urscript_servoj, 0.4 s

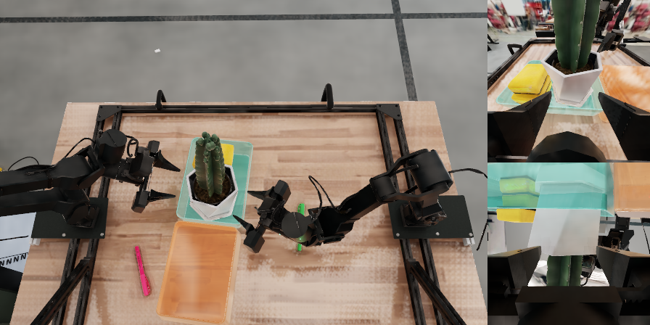R joints 15 113 45 48 43 12, 1 9 119, 49 83 -25, -87 49 -5, 70. L joints 43 49 9 8 37 20, 64 199 124, -8 -90 -44, -100 8 0, 71. Camera -317 -10 1010, 45 2 -90, 1 -100 -2
servoj([0.2581, 1.9691, 0.7938, 0.8300, 0.7468, 0.2020]) # right
rq_move(31) # right
servoj([0.7472, 0.8581, 0.1551, 0.1471, 0.6427, 0.3498]) # left
rq_move(27) # left

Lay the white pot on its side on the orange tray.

servoj([0.2539, 1.9739, 0.8007, 0.8230, 0.7486, 0.2463]) # right
rq_move(30) # right
servoj([0.7511, 0.8613, 0.1597, 0.1374, 0.6473, 0.3626]) # left
rq_move(29) # left
